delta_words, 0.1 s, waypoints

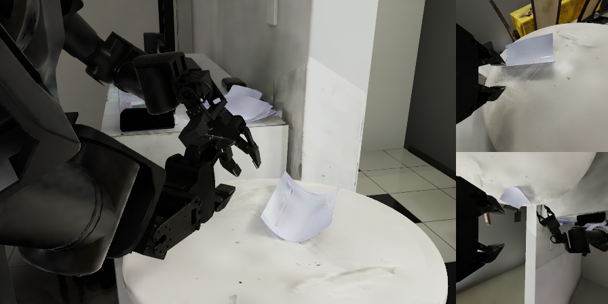R -2 250 617, 51 0 86, 0 -100 -1, 70. L 42 373 913, 52 85 -2, -80 50 34, 48. Camera 462, 0 35 94, 100 0 0

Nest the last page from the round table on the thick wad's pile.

R left 1 tipaway 0 open 1 L right 1 ccw 1 open 1
